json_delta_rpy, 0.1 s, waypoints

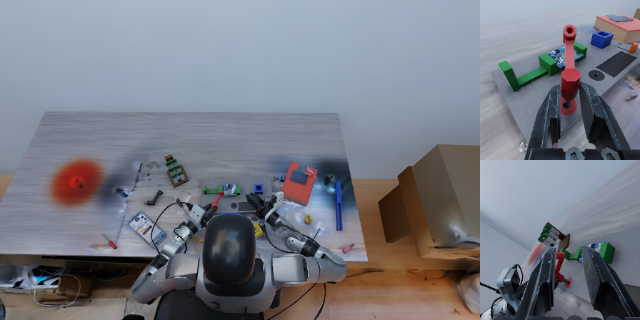R 275 -40 132, 73 68 -1, 43 -48 -77, 24. L 257 102 54, 76 -60 -24, -62 -79 1, 17. Camera -99 -28 1049, 50 3 -87, 2 -100 -2

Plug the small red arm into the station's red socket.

{"right": {"position": {"x": 0.2, "y": -0.2, "z": 0.1}, "rotation": {"roll": -0.1, "pitch": 0.0, "yaw": -0.2}, "grip": 0.31}, "left": {"position": {"x": 0.0, "y": -0.9, "z": -0.9}, "rotation": {"roll": 0.0, "pitch": 0.1, "yaw": -0.1}, "grip": 0.00}}
